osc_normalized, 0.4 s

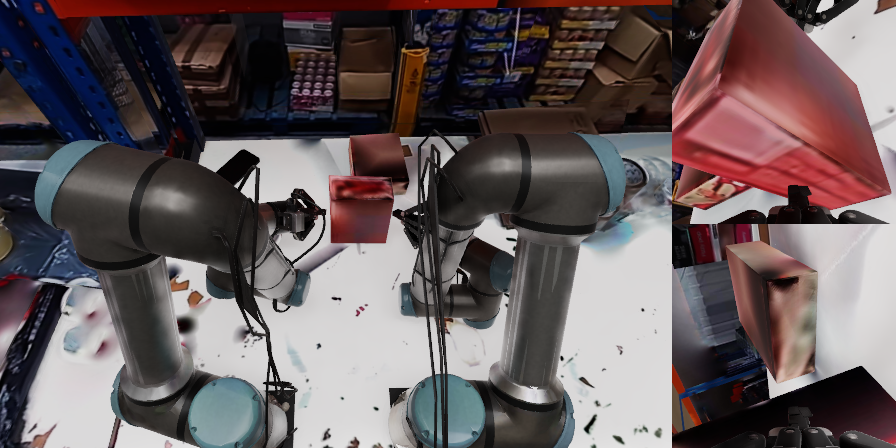R 470 -162 97, 72 61 -33, -43 2 -90, 0. L 480 35 99, 49 -66 -57, -74 4 -68, 0. Camera -103 -7 950, 54 0 -84, -2 -100 -1

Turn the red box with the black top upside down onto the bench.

[0.025, 0.035, -0.004, 0.000, -0.001, 0.014, 1.00, 0.006, -0.046, -0.003, 0.002, 0.000, 0.027, 1.00]
